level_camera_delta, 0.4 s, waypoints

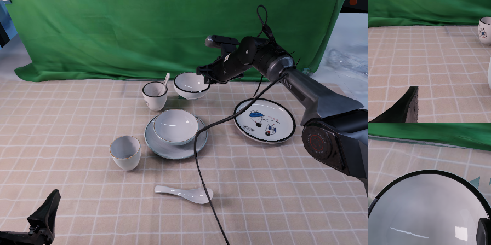R 90 423 578, -36 77 53, 93 25 26, 8. L -253 365 166, 6 25 97, 100 -2 -6, 99. Camera 518, 2 73 68, 100 -3 0

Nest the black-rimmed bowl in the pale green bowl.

R512457441502478500492 L500500500
